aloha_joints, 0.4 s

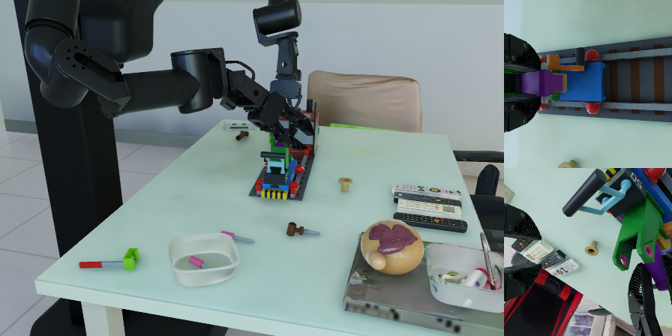R joints -23 -41 57 -114 66 11 41, 461 -19 192, 62 45 -63, 32 59 74, 30. L joints -98 41 -127 -112 -120 -40 15, 375 128 145, 2 -26 -97, 100 4 1, 29. Camera 648 -1114 556, -26 89 -37, 96 28 0
[-1.716, 0.714, -2.222, -1.948, -2.100, -0.693, 0.263, 0.28, -0.398, -0.718, 1.001, -1.995, 1.149, 0.199, 0.710, 0.29]

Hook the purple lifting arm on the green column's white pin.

[-1.662, 0.849, -2.260, -1.913, -2.221, -0.452, 0.324, 0.25, -0.398, -0.718, 1.001, -1.995, 1.149, 0.199, 0.710, 0.30]
